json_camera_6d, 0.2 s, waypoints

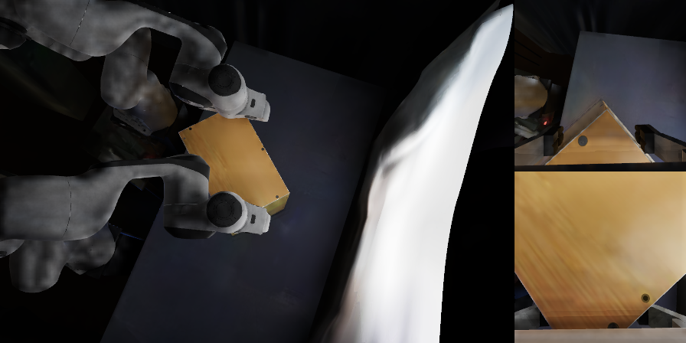R -67 122 1061, -1 16 99, 98 20 -3, 78. L -65 -168 1127, 2 10 100, 98 20 -4, 78. Camera 1301, 0 -25 -97
{"right": {"position": [-0.067, 0.122, 1.061], "rotation": [0.202, -0.966, 0.160, 0.979, 0.200, -0.028], "gripper": 0.078}, "left": {"position": [-0.065, -0.168, 1.127], "rotation": [0.206, -0.974, 0.090, 0.978, 0.203, -0.040], "gripper": 0.078}}

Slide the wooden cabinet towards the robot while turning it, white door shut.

{"right": {"position": [-0.051, 0.114, 1.065], "rotation": [0.046, -0.992, 0.119, 0.999, 0.044, -0.015], "gripper": 0.078}, "left": {"position": [-0.117, -0.164, 1.125], "rotation": [0.041, -0.999, 0.009, 0.999, 0.040, -0.013], "gripper": 0.078}}
